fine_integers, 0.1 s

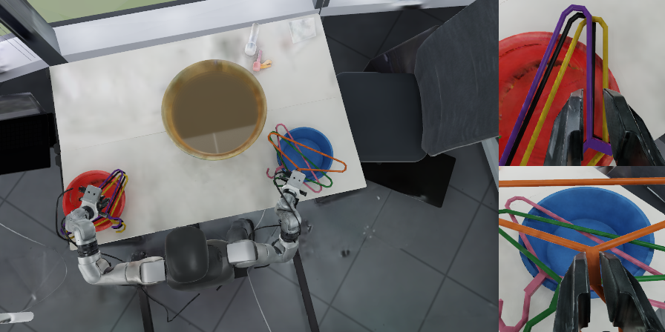R 240 -394 143, 70 -51 -50, -58 -81 0, 10. L 282 310 145, 48 -31 -82, -52 -85 1, 16. Camera 25 -171 1478, 20 -4 -98, -20 -98 0
23965,-39400,14300,23631,-7610,13669,1041,28152,30982,14518,27392,-7644,8499,1576

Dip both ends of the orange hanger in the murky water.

25498,-39931,16661,22951,-7697,14784,0,29499,29627,15785,27184,-7638,9516,1708
